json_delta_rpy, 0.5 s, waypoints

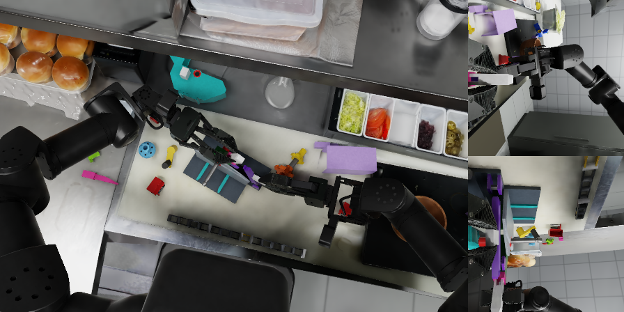R 342 -44 123, 4 96 -26, 9 26 96, 22. L 367 42 206, -31 -94 -16, -95 31 0, 15. Camera 153 -9 1110, 23 6 -97, 23 -97 0

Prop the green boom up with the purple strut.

{"right": {"position": {"x": -1.5, "y": -2.4, "z": -8.0}, "rotation": {"roll": 0.0, "pitch": 0.0, "yaw": -0.2}, "grip": 0.09}, "left": {"position": {"x": -0.6, "y": -0.5, "z": -0.1}, "grip": 0.00}}
